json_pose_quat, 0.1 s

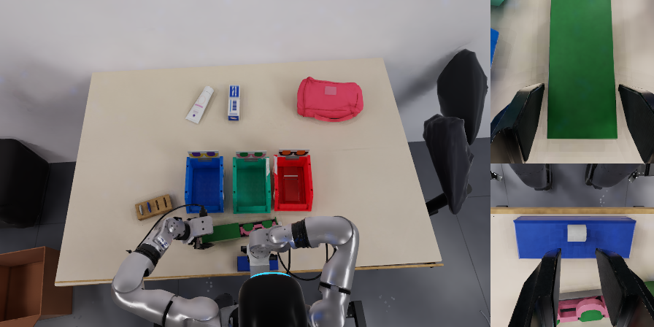R 156 2 74, -18 -1 -98, -5 100 0, 27. L 241 146 28, 8 -64 -76, -99 -14 1, 58. Camera 33 38 1035, 41 0 -91, 0 -100 0
{"right": {"position": [0.156, 0.002, 0.074], "rotation": [0.089, 0.023, -0.996, 0.002], "gripper": 0.027}, "left": {"position": [0.241, 0.146, 0.028], "rotation": [0.230, 0.711, -0.613, 0.257], "gripper": 0.058}}

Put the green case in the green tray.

{"right": {"position": [0.156, 0.002, 0.075], "rotation": [0.094, 0.019, -0.995, 0.003]}, "left": {"position": [0.242, 0.143, 0.022], "rotation": [0.227, 0.713, -0.612, 0.256]}}
